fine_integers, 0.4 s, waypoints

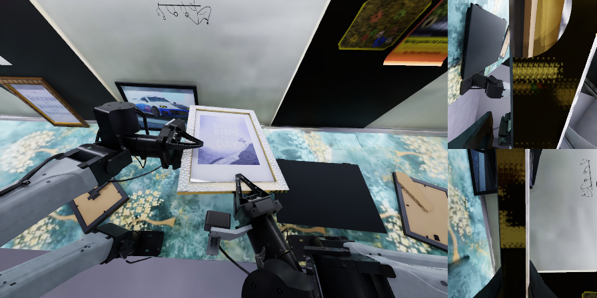R 148 -29 246, 91 36 -19, 26 -15 95, 15. L 232 77 234, 0 -99 -16, 30 -15 94, 49. Camera 64 1 553, 48 2 -88, 2 -100 -1
14790,-2941,24563,13465,15589,15023,1471,23211,7717,23359,17177,2666,-2277,4876

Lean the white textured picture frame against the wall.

14872,-2836,25257,13769,15114,15462,0,24211,7602,23654,17167,2734,-1544,0
